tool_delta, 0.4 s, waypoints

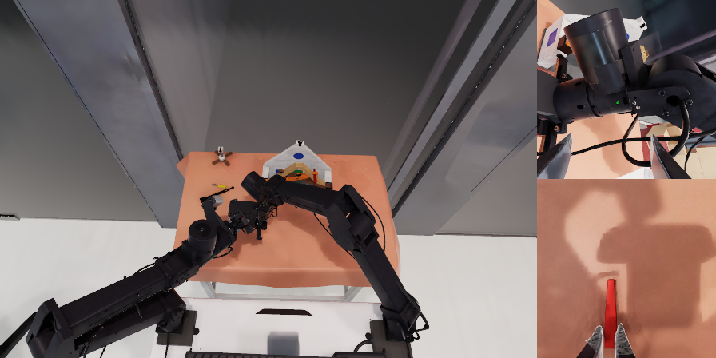R -43 975 486, -27 96 2, 7 0 100, 8. L -50 781 411, 62 31 72, 55 -83 -11, 59. Camera 991, 0 82 57, 100 0 0

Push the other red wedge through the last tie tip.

R464510400497510550492 L500500500500500500501
